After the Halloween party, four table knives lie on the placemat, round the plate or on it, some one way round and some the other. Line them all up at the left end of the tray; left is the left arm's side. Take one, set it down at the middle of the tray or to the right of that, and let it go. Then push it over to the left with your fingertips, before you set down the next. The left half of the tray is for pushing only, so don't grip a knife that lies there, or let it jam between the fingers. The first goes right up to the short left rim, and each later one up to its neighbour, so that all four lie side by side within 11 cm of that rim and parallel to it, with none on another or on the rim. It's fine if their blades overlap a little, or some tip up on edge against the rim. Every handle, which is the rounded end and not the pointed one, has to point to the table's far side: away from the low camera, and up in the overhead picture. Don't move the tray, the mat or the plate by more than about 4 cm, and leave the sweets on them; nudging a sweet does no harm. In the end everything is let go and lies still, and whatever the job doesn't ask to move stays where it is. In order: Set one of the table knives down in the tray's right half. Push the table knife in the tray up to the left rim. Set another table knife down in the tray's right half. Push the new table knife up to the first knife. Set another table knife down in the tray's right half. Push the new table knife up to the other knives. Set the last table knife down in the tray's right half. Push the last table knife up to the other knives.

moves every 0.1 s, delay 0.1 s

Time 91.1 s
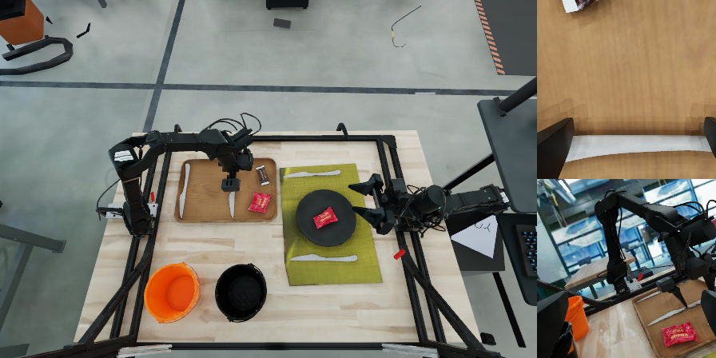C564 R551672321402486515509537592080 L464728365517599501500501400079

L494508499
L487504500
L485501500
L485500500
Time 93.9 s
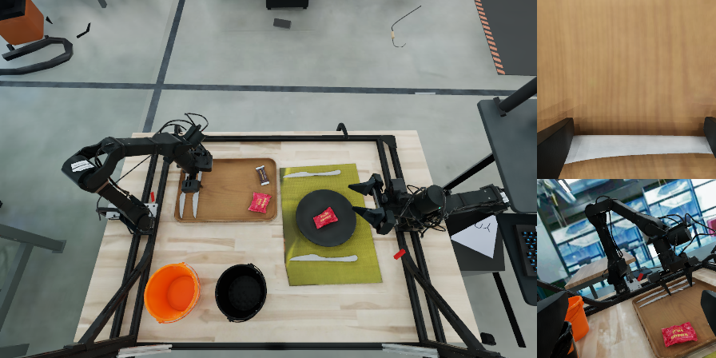C564 R551672321402486515509537592080 L426730365518598501500501400079

L489500499
L490500500
L490501500
L492500500
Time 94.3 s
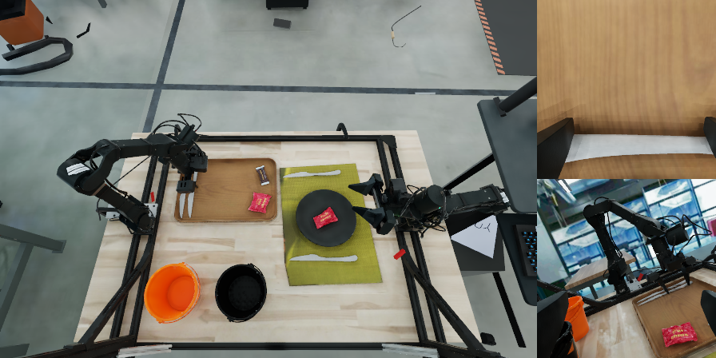C564 R551671321402486515509537592080 L423730364518598502500502400079

L494500499
L495500499
L496501500
L498500500
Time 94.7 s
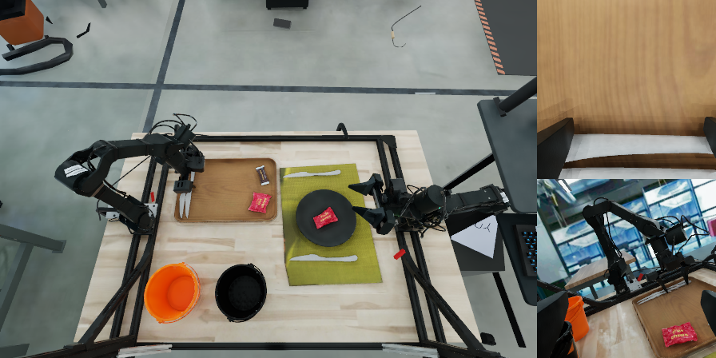C564 R551671321402486515509537592080 L420730364518598501500502400079

L500496500
L502494499
L505490500
L506487500
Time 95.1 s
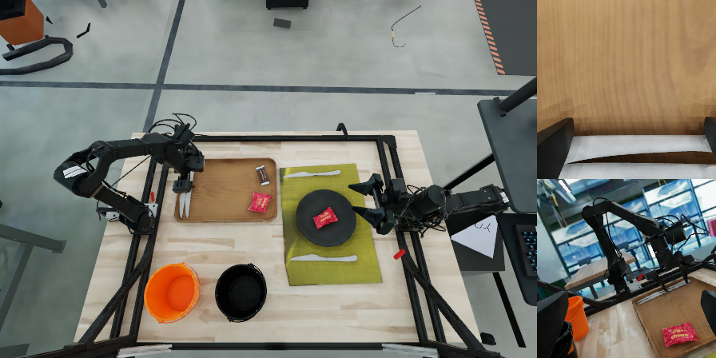C564 R551671321402486515509537592080 L421729364518598501499501400079

L506488500
L503493500
L501498500
hold
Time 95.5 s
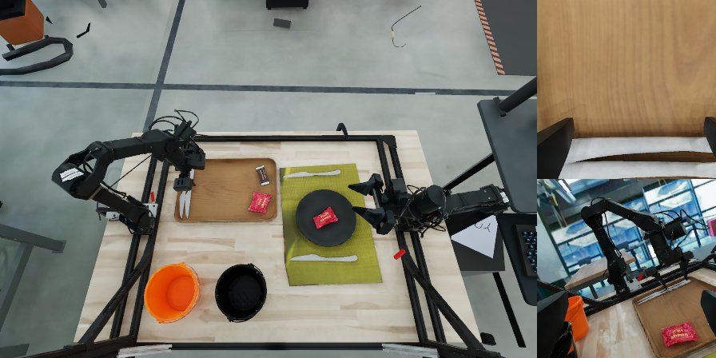C564 R551672321402486515509537592080 L422725364518598501499501400079

hold
L503498503
L512496509501499499500
L525493517503499496500
L538491523504499494500
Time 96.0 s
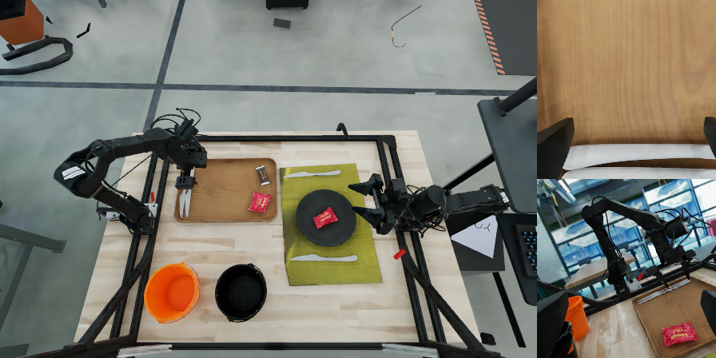C564 R551672321402486515509537592080 L427724368519598503500503400079

L550488528504499493500
L563486529504499491500
L573486528504498489500
L582487523503499487500
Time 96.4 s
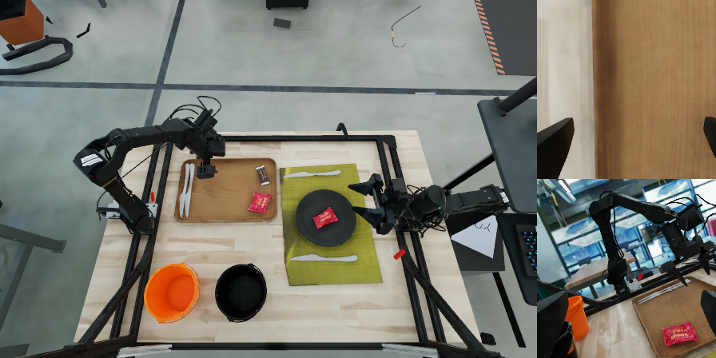C564 R551672321402486515509537592080 L451720379530595509502509400079

L589488518502499486500
L593489510501499486500
L595491501500500485500
L592493492499501485500
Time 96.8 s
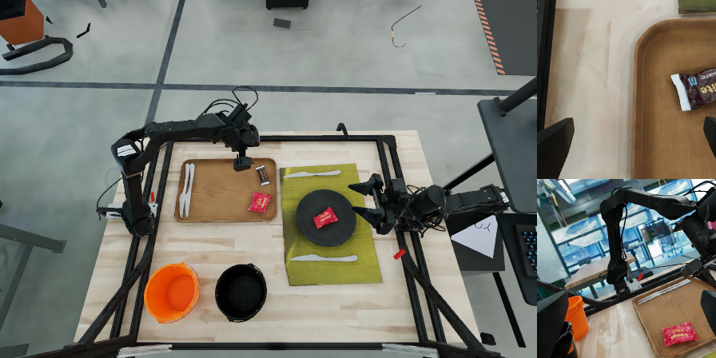C564 R551672321402486515509537592080 L482717384545588512506511401079

L588494484498501485500
L580497478496501487500
L571497475496501488500
L560498474496502489500
